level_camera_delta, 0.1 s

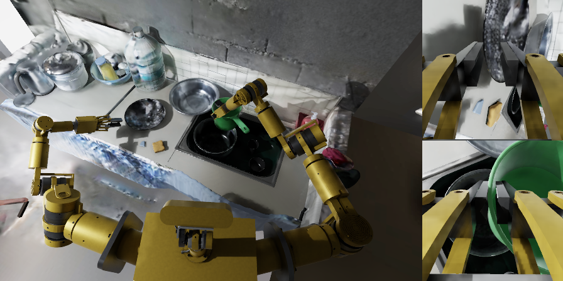R 33 993 788, -25 86 45, 77 -10 63, 7. L -510 1102 817, 67 55 50, 44 -84 33, 21. Camera 1330, 1 84 54, 100 -1 0

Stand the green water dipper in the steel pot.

R485526488495491498493 L500500500500500500502
